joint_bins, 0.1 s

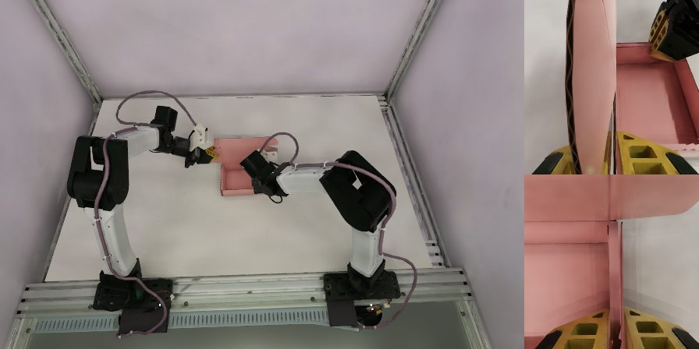R joints 45 108 58 -14 24 37, 340 -66 30, 58 1 -82, 2 -100 1, 6. L joints -9 116 76 -27 57 68, 396 96 99, 6 -86 -50, -100 -3 -6, 1. Camera -179 -23 900, 53 -3 -85, -4 -100 1

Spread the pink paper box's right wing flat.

128 128 128 128 128 128 0 128 128 128 127 127 128 30
